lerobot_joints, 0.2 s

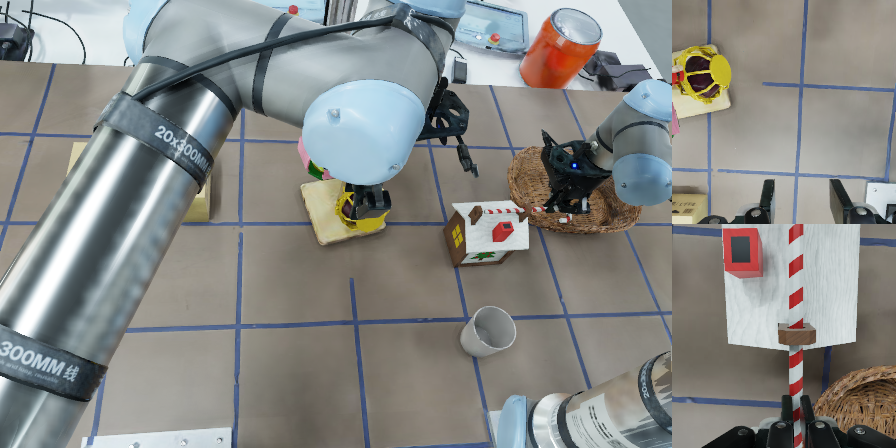R joints 70 -87 112 -117 -89 -113, 495 -408 174, 0 0 -100, 100 6 0, 8. L joints -115 -83 -84 -103 89 61, 338 73 434, -1 0 -100, -100 -7 1, 40. Camera 1 199 954, 49 -16 -86, -8 -99 14
{"right_j1.pos": 70.4, "right_j2.pos": -87.2, "right_j3.pos": 112.4, "right_j4.pos": -116.6, "right_j5.pos": -89.5, "right_j6.pos": -113.0, "right_grip.pos": 9, "left_j1.pos": -114.7, "left_j2.pos": -83.5, "left_j3.pos": -83.6, "left_j4.pos": -102.8, "left_j5.pos": 89.5, "left_j6.pos": 61.2, "left_grip.pos": 45}

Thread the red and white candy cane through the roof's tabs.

{"right_j1.pos": 70.9, "right_j2.pos": -87.3, "right_j3.pos": 112.5, "right_j4.pos": -116.6, "right_j5.pos": -89.5, "right_j6.pos": -112.6, "right_grip.pos": 0, "left_j1.pos": -114.7, "left_j2.pos": -83.5, "left_j3.pos": -83.6, "left_j4.pos": -102.8, "left_j5.pos": 89.5, "left_j6.pos": 61.2, "left_grip.pos": 45}
